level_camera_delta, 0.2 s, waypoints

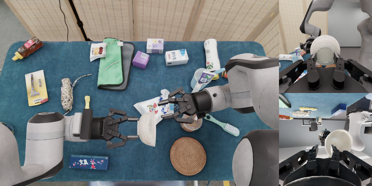R 87 617 181, -98 1 -21, 21 0 -98, 38. L -20 615 115, 100 0 0, 0 0 -100, 48. Camera 834, 0 93 37, 100 0 0

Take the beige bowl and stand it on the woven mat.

R476498493501500501494 L500500500500500500460
